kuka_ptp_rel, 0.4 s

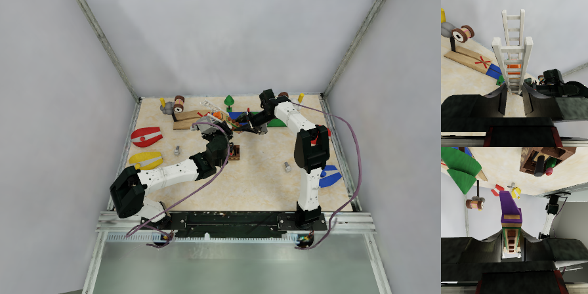R joints 17 120 103 -59 -53 99, 391 -24 191, -10 81 -58, -98 -19 -10, 32. L joints -59 84 57 22 -64 -39, 339 39 285, 99 10 -4, 10 -81 58, 31. Camera -156 12 972, 49 4 -87, 1 -100 -4

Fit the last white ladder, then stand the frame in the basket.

R: PTP_REL {A1 0.43, A2 0.00, A3 0.10, A4 -0.52, A5 -0.32, A6 -2.13}
R: GRIP(0.0)
L: PTP_REL {A1 0.39, A2 0.11, A3 0.71, A4 0.11, A5 -0.27, A6 0.47}
L: GRIP(0.0)
